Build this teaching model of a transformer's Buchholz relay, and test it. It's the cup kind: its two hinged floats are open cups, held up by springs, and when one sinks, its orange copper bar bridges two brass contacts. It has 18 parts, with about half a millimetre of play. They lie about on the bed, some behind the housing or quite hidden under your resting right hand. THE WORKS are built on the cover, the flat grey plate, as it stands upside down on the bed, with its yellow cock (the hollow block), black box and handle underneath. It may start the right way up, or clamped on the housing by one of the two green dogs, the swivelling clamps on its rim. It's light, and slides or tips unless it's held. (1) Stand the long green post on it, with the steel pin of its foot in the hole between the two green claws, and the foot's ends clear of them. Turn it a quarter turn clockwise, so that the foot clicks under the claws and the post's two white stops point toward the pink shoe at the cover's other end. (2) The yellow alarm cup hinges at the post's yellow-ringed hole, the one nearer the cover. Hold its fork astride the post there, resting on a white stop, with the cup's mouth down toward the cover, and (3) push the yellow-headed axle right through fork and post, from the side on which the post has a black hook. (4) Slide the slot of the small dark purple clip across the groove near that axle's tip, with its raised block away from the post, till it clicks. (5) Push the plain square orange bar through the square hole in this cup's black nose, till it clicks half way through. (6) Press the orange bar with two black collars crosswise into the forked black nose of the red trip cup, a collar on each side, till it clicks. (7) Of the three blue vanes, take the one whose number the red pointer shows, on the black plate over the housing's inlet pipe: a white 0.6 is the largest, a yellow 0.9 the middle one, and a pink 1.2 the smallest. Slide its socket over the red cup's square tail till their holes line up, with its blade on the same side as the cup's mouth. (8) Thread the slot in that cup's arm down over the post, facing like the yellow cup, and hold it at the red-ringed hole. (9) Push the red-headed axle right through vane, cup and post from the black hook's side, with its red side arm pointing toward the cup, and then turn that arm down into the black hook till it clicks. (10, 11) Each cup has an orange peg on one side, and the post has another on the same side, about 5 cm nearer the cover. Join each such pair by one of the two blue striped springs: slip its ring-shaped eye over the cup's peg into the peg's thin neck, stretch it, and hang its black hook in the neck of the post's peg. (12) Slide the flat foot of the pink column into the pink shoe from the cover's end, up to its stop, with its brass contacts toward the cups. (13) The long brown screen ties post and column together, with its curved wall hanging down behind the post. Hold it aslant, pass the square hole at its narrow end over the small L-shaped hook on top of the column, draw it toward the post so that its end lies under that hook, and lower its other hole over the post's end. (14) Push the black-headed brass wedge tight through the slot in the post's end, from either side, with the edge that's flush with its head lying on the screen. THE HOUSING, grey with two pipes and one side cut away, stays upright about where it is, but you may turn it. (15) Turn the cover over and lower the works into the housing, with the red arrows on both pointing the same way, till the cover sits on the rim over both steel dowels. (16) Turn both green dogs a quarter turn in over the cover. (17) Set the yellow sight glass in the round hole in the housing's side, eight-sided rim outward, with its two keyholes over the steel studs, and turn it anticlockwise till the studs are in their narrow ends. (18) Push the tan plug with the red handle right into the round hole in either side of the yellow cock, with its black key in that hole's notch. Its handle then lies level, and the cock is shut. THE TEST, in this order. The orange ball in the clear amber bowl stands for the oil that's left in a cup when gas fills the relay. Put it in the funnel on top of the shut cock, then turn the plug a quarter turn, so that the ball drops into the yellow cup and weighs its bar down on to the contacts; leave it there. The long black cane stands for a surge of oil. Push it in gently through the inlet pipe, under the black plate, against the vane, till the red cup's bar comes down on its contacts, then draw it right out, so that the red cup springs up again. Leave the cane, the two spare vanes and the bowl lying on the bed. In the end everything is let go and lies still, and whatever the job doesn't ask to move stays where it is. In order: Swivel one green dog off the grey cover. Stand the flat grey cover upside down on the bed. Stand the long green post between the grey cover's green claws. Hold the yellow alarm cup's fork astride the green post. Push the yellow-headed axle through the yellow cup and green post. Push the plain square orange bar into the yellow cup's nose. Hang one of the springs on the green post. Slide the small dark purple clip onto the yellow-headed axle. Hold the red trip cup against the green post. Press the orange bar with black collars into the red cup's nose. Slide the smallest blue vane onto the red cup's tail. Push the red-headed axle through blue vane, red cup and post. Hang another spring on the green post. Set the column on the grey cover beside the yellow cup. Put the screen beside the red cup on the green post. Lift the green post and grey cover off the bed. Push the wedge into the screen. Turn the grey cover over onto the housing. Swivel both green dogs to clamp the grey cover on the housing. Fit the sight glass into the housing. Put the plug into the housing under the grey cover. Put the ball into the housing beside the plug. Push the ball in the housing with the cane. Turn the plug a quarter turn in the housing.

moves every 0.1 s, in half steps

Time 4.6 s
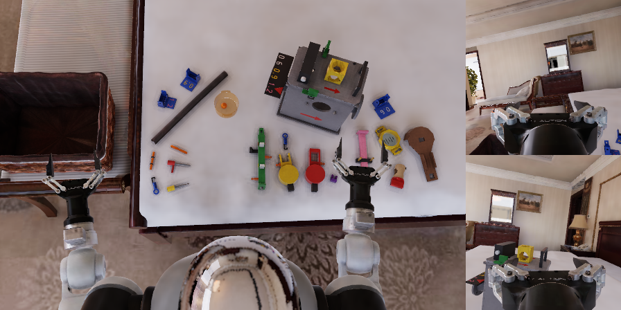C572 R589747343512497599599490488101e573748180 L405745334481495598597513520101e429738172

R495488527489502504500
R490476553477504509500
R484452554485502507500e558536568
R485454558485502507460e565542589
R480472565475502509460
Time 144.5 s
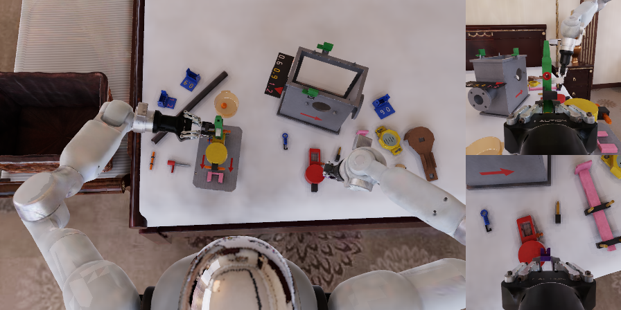C572 R578813334487597519592519467019e640695261 L496783359598518493493501400016e398729291

R437476521509496535490 L502504498
R438478518509496535490 L502504498
R468486512506498519490 L500504498
R470488512506498519490 L500504498
R447482519508498529490 L502504498
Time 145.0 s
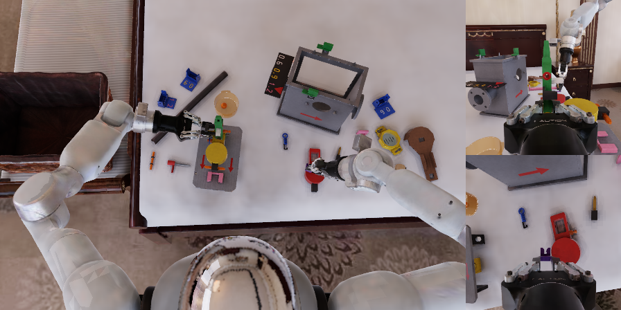C572 R565809337464590523586541472019e641695258 L496783359598518493492501400016e398729291

R441482520509498533490 L502504498
R438482518509496533490e497520496 L500504498
R434480519509494535490e496526503 L500504498
R434482519507496535490 L502504498
R436484519507496535490 L502504498
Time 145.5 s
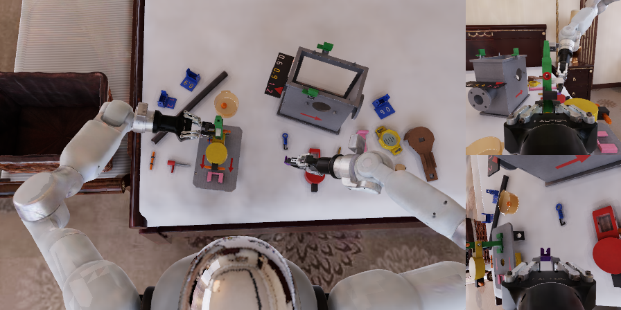C572 R548803342437573528570569479019e640699259 L496783359598518493492501400016e398729291

R434482519509496535490 L500504498
R465492511506498519490 L500504498
R464492513506498519490 L502504498
R445482521508496529490 L502504498
R433482521509494535490 L500504498
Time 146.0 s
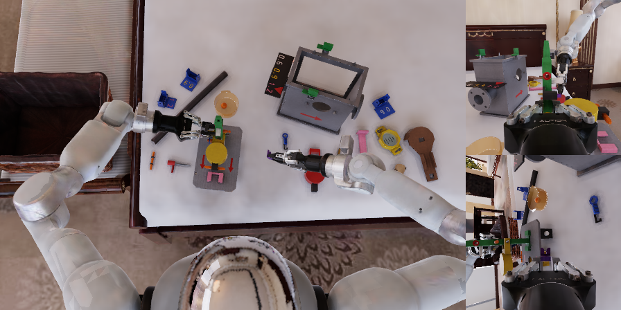C572 R532798346418549529547587487019e636707265 L496783359598518493492501400016e398729291

R434484519509496535490 L500504498
R436486519507496533490 L500504498
R434486519507496533490 L502504498
R462492516504498520490 L502504498
R468496512505498517490 L500504498
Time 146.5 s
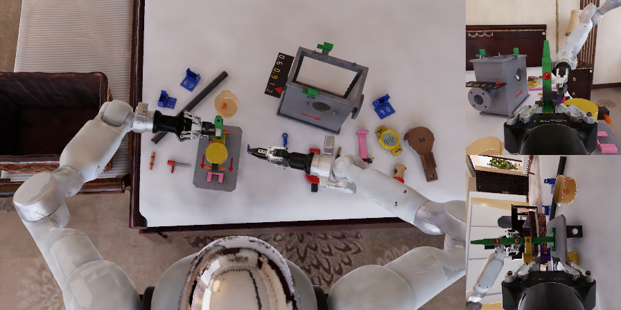C572 R518794349407524528523597493019e629718272 L496783359598518493493501400016e398729291

R463486518506498521490 L500504498
R458490514504498522490 L500504498
R478494511504498511490 L500504498
R483496507504498509490 L502504498
R482490510502500512490
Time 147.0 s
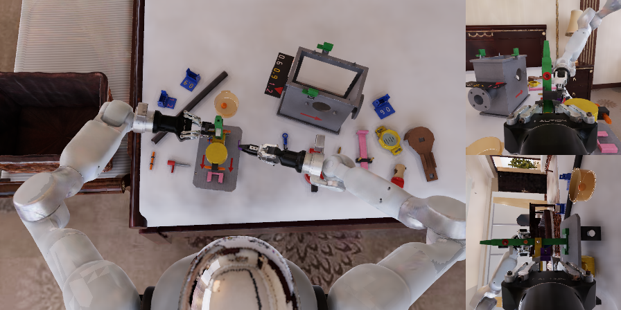C572 R510792351404509527509600498019e623725277 L496783359598518493493502400016e398729291

R479494508502500510490
R485494507502500508490
R487494509504498507490
R487494509504498507490
R487494509502500508490
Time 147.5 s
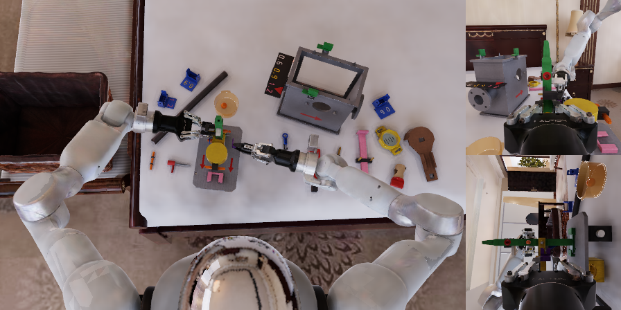C572 R506791352404502526501600499019e619728279 L496783359598518493493502400016e398729291

R487494507502500508490
R493496505
R499498506e496494511
R503496505e500492510
R501496504
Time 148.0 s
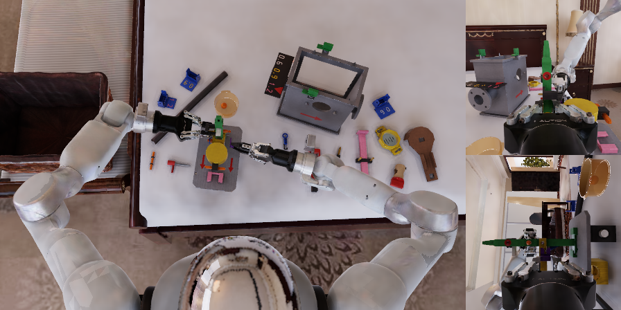C572 R505791352403499526499600499019e618729281 L496783359598518493493502400016e398729291

R501496504
R501496504
R501496504
R501496504
R501496504
R500498502
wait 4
R495496503
R489494504
R489496504
R489496504
R489496506
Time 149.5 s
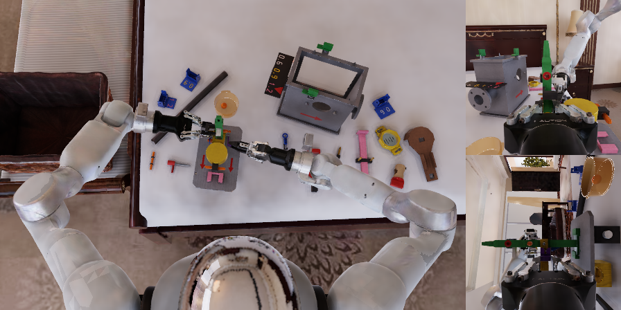C572 R502790353403499526499600500019e617729281 L496783359598518493493502400016e398729291

R491494506
R491496504
R493498504
R493498504
R496498503
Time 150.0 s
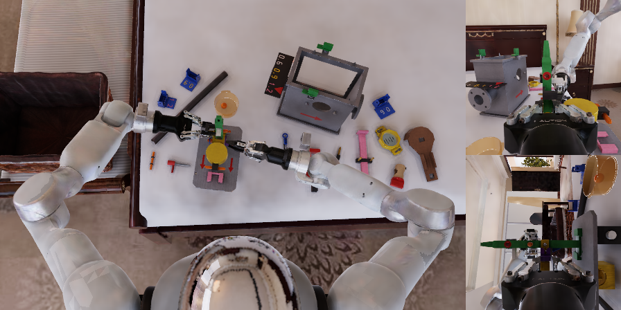C572 R501790354403499526499600500019e616730282 L496783359598518493493502400016e398729291

R498498502
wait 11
R499500504
R500500508500502502490
R500500510
R500502508
R499502506
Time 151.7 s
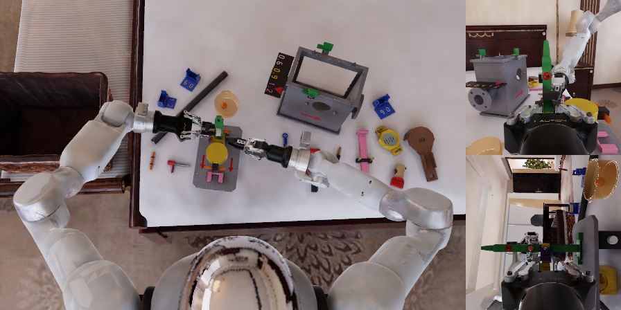C572 R501789356404498527498600500020e615730283 L496783359598518493493502400016e398729291

R500500508
R500500508
R500500510
R500500510
R500500512e495492515
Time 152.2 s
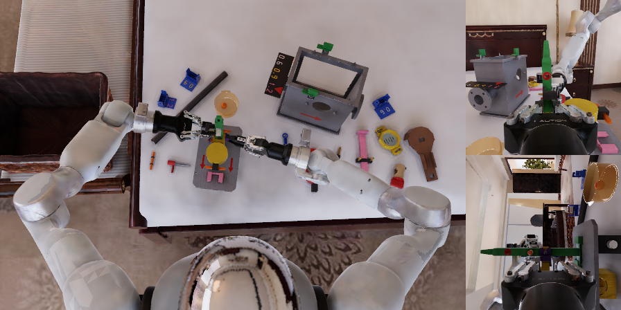C572 R501790358404498527498600500020e615730284 L496783359598518493493502400016e398729291

R499500506e496492513
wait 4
L499502496
L499502496
L499502496
L501502496
L501502496
L501502496
L501502496
L501502496
R500500500498502500514 L501502496498502500514
R500500500498502500508 L501502496498502500511
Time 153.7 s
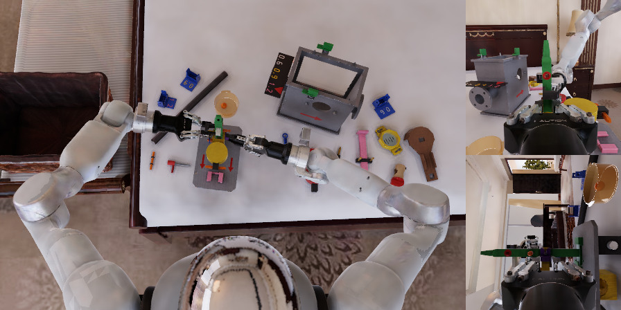C572 R501789359404498528498600500024e614730285 L496784359598519493493501400021e398729291

R500500500500500500506 L501502496500502500509
R503504495 L499494506
R503504495 L499494506
R503504493 L499492506
R503504493 L499492506
R503504493 L499492506
R503504493 L499492506
R503504493 L499492506
R501504496 L499492506
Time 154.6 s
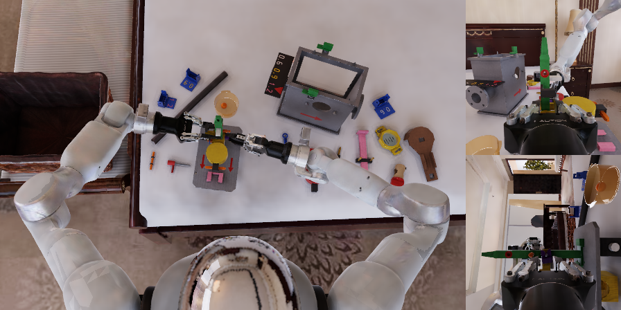C572 R501789359404498528498600500027e614730285 L496785358598519492492501400026e398729291

R501502496 L499494506
L499496504
hold
R502504498
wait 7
R525500493 L476496503
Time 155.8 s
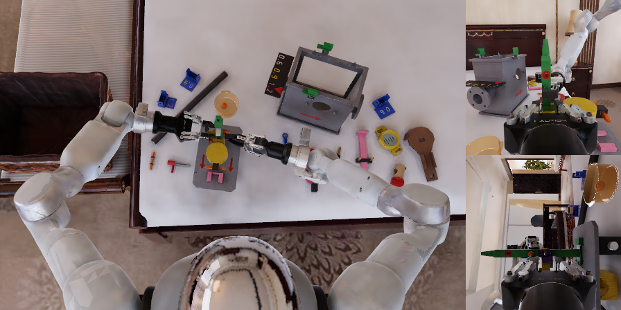C572 R501789358404498527497600500027e615729284 L495784358598518492492501400026e398729291

R550500486 L450490506
R562494482502496491500 L435490511
R555486479503492485500 L435492511
R546466487508488478540 L433508503500498510500
R540458486509486472540 L430522497502498520500
